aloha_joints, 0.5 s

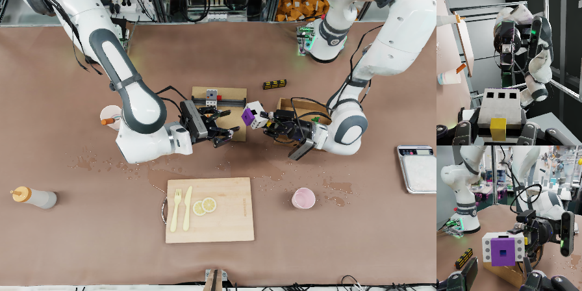R joints 34 39 -4 -84 83 104 -123, 502 67 291, -39 88 -28, 91 42 4, 58. L joints 0 35 -11 -116 -90 82 73, 478 161 259, -20 -95 22, -15 25 96, 45. Camera 860 27 1056, -34 -1 -94, 0 100 -1
[0.002, 0.618, -0.192, -2.024, -1.565, 1.439, 1.273, 0.53, 0.590, 0.673, -0.065, -1.467, 1.440, 1.811, -2.153, 0.68]

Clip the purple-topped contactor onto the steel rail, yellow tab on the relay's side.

[0.003, 0.603, -0.192, -2.034, -1.563, 1.447, 1.270, 0.06, 0.590, 0.673, -0.065, -1.465, 1.440, 1.811, -2.152, 0.68]
